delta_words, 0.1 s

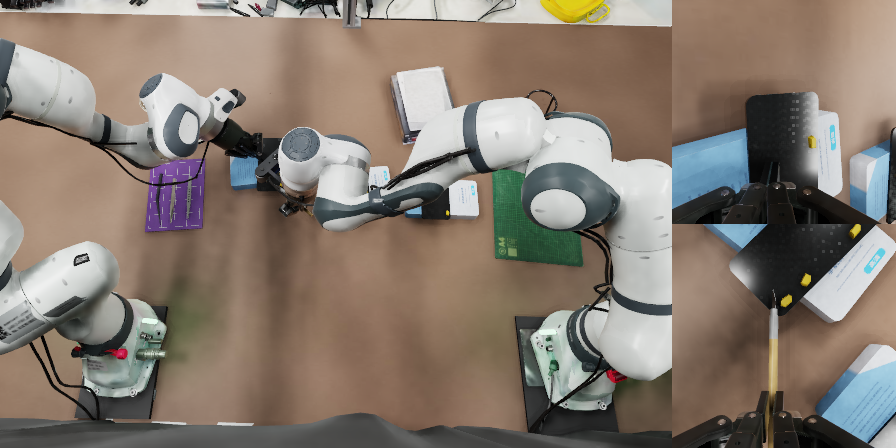R -85 1055 464, -6 99 10, 70 -2 72, 7. L -198 1073 616, 54 84 -1, 84 -54 -1, 1. Camera 1118, 0 93 36, 100 0 0

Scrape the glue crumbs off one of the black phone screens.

R right 2 up 2 tipaway 0 close 7 L right 6 down 6 away 6 tipright 2 close 1
